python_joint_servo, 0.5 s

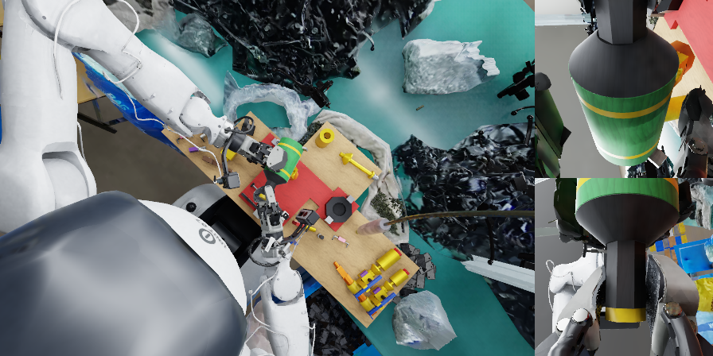R joints -106 -44 52 -124 34 -17 6, 264 -7 235, 62 78 8, -19 25 -95, 28. L joints 156 54 -115 -117 97 38 -1, 330 18 230, 24 -92 -32, -20 27 -94, 90. Camera 241 -31 985, 6 6 -100, 69 -73 0
right.servo_j([-1.847, -0.771, 0.908, -2.165, 0.586, -0.298, 0.112])
right.gripper.move(0.028)
left.servo_j([2.722, 0.934, -2.010, -2.049, 1.697, 0.671, -0.017])
left.gripper.move(0.090)

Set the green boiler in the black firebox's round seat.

right.servo_j([-1.881, -0.599, 0.995, -2.190, 0.588, -0.341, 0.150])
right.gripper.move(0.000)
left.servo_j([2.721, 0.932, -2.006, -2.047, 1.698, 0.675, -0.015])
left.gripper.move(0.100)
